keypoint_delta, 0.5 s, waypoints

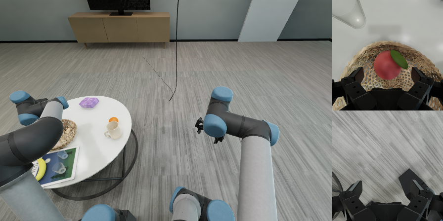R 216 630 419, 1 100 -1, 76 -1 -65, 85. L -796 773 646, -7 97 23, 96 0 29, 85. Camera 881, 0 72 70, 100 0 0

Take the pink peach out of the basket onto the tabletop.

R500500500 L500571504496499498504499502
